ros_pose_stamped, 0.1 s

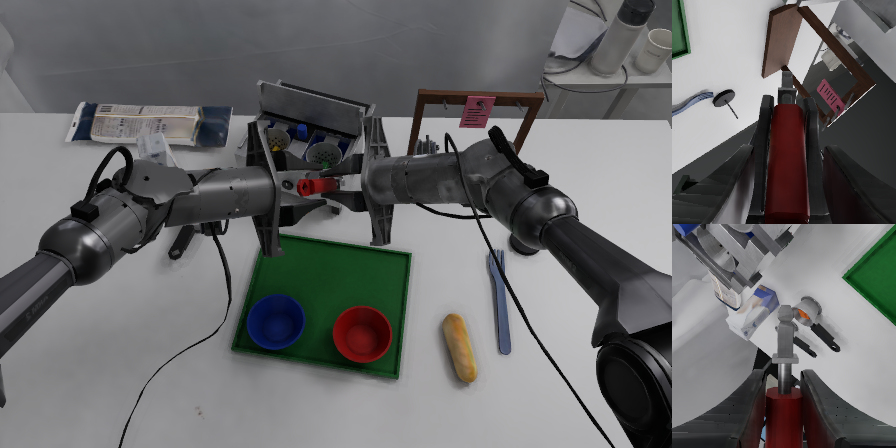R 451 -13 177, 35 76 -54, -78 -8 -62, 19. L 428 15 206, 47 -74 -49, 79 10 61, 34. Camera 39 -18 722, 54 0 -84, 0 -100 0
right_pose: {position: {x: 0.4509, y: -0.0129, z: 0.1767}, orientation: {x: -0.729, y: 0.488, z: 0.075, w: 0.474}}
right_gripper: {position: 0.0187}
left_pose: {position: {x: 0.4280, y: 0.0146, z: 0.2060}, orientation: {x: 0.668, y: 0.546, z: -0.059, w: 0.502}}
left_gripper: {position: 0.0344}

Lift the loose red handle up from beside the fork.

right_pose: {position: {x: 0.4509, y: -0.0130, z: 0.1768}, orientation: {x: -0.730, y: 0.487, z: 0.076, w: 0.474}}
right_gripper: {position: 0.0000}
left_pose: {position: {x: 0.4314, y: 0.0126, z: 0.1997}, orientation: {x: 0.672, y: 0.544, z: -0.058, w: 0.499}}
left_gripper: {position: 0.0341}
